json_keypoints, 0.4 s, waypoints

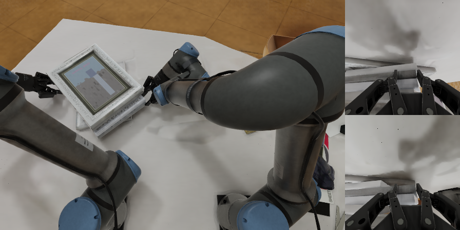R 475 136 58, -35 65 -67, -88 -47 0, 50. L 532 559 62, 31 -59 -75, 89 46 0, 51. Camera 79 -5 754, 42 1 -91, 2 -100 0
{"right": {"points": [516.9, 58.2, 139.3, 506.0, 152.9, 58.4, 444.2, 119.7, 58.3]}, "left": {"points": [494.5, 629.5, 151.7, 563.3, 575.5, 62.2, 500.3, 542.5, 61.9]}}

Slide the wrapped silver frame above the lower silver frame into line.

{"right": {"points": [520.7, 57.3, 138.3, 508.8, 151.9, 57.4, 447.4, 118.2, 57.3]}, "left": {"points": [489.0, 629.2, 153.0, 557.2, 575.7, 62.8, 495.1, 542.4, 63.2]}}
